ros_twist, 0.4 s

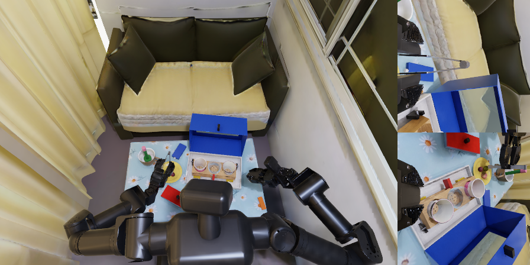R 331 -246 248, 41 59 -70, 82 -57 -1, 0. L 466 190 159, 90 -27 -34, -34 -93 -16, 30. Camera -143 45 1392, 54 -3 -84, -5 -100 1

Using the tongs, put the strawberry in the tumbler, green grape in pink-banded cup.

right_twist: {linear: {x: 0.000, y: 0.000, z: 0.000}, angular: {x: 0.00, y: 0.00, z: 0.00}}
right_gripper: {position: 0.000}
left_twist: {linear: {x: 0.017, y: -0.023, z: -0.018}, angular: {x: -0.32, y: 0.02, z: 0.37}}
left_gripper: {position: 0.028}
